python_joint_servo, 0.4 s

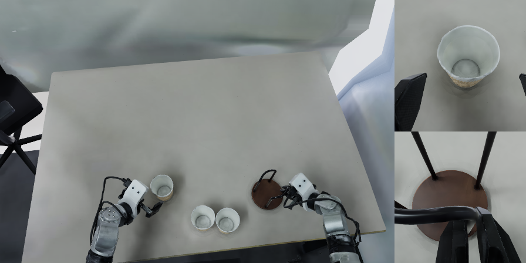R joints -38 -72 33 26 50 18 48, 347 -265 72, 58 51 -64, 67 -75 1, 6. L joints -43 56 -11 -2 -35 58 -44, 362 147 115, 54 -55 -63, -70 -71 2, 81. Camera 71 17 1042, 47 -3 -88, -9 -100 -2
right.servo_j([-0.666, -1.263, 0.582, 0.449, 0.867, 0.317, 0.832])
right.gripper.move(0.006)
left.servo_j([-0.758, 0.971, -0.198, -0.034, -0.607, 1.014, -0.764])
left.gripper.move(0.081)

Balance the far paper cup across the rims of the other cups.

right.gripper.move(0.000)
left.servo_j([-0.855, 0.795, -0.336, 0.196, -0.485, 0.875, -0.731])
left.gripper.move(0.082)
